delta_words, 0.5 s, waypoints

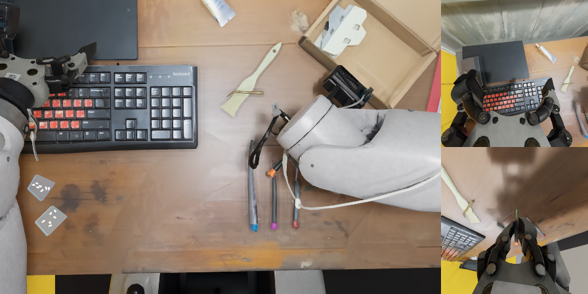R 126 798 16, 2 100 4, 73 1 -68, 7. L -245 651 162, 15 61 78, 99 -3 -17, 121. Camera 858, -1 100 1, 100 1 0

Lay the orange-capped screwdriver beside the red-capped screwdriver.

R right 30 up 1 near 51 tipaway 2 ccw 26 tipright 2 close 7
